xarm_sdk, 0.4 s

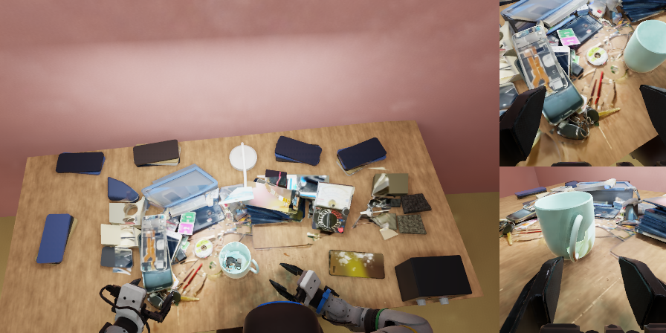R 200 -30 65, 59 79 -14, 79 -61 -10, 48. L 164 269 176, 75 -33 -57, -39 -92 3, 82. Camera 35 49 1030, 45 -2 -89, -6 -100 -1
right.set_servo_cartesian([199.8, -29.7, 65.2, -144.4, -80.0, 17.3])
right.set_gripper_position(503)
left.set_servo_cartesian([164.4, 268.7, 175.8, 176.9, -55.0, -20.2])
left.set_gripper_position(850)

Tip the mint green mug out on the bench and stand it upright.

right.set_servo_cartesian([198.3, -18.5, 59.5, -130.4, -79.3, 1.5])
right.set_gripper_position(353)
